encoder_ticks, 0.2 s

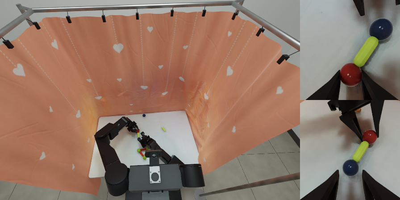R joints -12 4 47 -98 -18 -8 51, 375 104 51, 52 60 -61, 67 -73 -14, 38. L joints 64 -29 -87 61 -34 -49 53, 476 141 27, -22 -60 -77, -65 68 -34, 33. Camera -117 26 1252, 63 -2 -78, -3 -100 -1
1909,2091,2578,930,1845,1960,2626,38,2779,1718,1053,2740,1662,1495,2655,33

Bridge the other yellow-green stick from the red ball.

1913,2139,2551,860,1834,1962,2665,37,2779,1718,1053,2740,1662,1495,2655,26
